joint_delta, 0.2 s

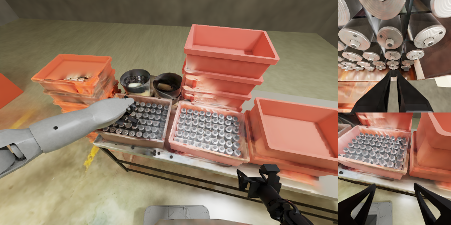R joints 57 -29 -5 146 -34 -29 -26, 282 -276 166, 80 -3 -60, -3 -100 1, 89. L joints 59 54 -84 -95 -51 35 93, 572 367 116, 11 56 -82, -98 20 1, 14. Torso joints -275. Base. Camera 159 60 743, 60 0 -80, 0 -100 0

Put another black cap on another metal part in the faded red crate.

L502499502508500499492494 B500500500
